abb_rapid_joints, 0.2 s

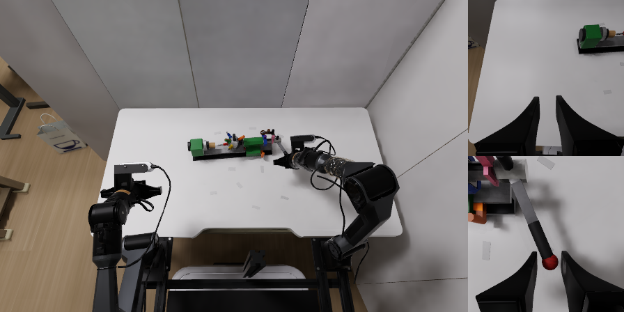R joints 23 100 -44 -36 17 50, 337 -196 70, 42 3 -91, 9 -100 0, 27. L joints 8 31 -35 -4 58 5, 166 317 257, 63 3 -78, 5 -100 0, 18. Camera -126 32 1012, 46 0 -89, 0 -100 0
T_ROB_R: MoveAbsJ [23.2,100.4,-44.4,-35.6,16.7,50.3], vmax, fine, tool0;
T_ROB_R: g_MoveTo 26.7;
T_ROB_L: MoveAbsJ [7.7,31.3,-34.8,-3.8,58.2,5.3], vmax, fine, tool0;
T_ROB_L: g_MoveTo 18.1;

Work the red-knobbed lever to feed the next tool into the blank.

T_ROB_R: g_MoveTo 28.3;
T_ROB_L: MoveAbsJ [7.7,31.0,-34.7,-3.9,57.7,5.5], vmax, fine, tool0;
T_ROB_L: g_MoveTo 20.3;
